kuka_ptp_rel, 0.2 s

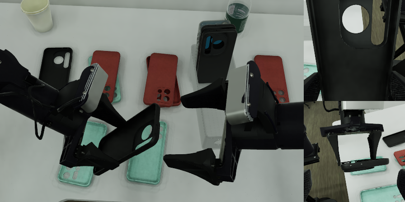R joints 16 73 -49 68 62 -88, 213 -56 283, 10 89 -45, 97 -19 -15, 99. L joints -21 89 -55 -56 63 93, 225 51 188, -14 -75 -65, -98 1 20, 78. Camera 20 -28 691, 50 4 -86, 8 -100 0

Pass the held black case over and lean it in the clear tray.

R: PTP_REL {A1 2.38, A2 0.40, A3 3.95, A4 5.75, A5 -2.66, A6 -7.51}
R: GRIP(99.8)
L: PTP_REL {A1 -1.37, A2 -1.53, A3 2.57, A4 -3.01, A5 -0.66, A6 5.54}
L: GRIP(68.0)
